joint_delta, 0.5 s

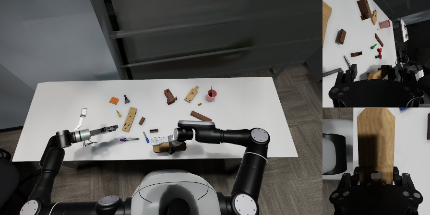R joints 80 32 -96 -111 52 64 25, 309 -7 79, 0 26 -97, 100 1 0, 54. L joints -23 84 37 -88 -111 58 -40, 400 295 204, 31 -88 -36, -14 -41 90, 65. Camera 59 29 1159, 43 0 -90, -5 -100 -2

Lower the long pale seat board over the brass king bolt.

R520490453513543465460459 L499501501500500500500501
